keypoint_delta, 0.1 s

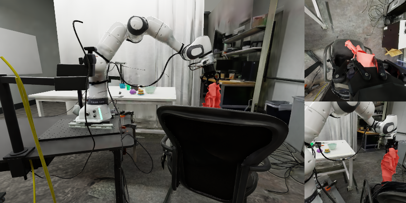R 436 132 1008, 31 95 5, 90 -28 -33, 56. Camera 330, 0 24 97, 100 0 0

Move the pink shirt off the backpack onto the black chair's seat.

R501542499540489488469509514
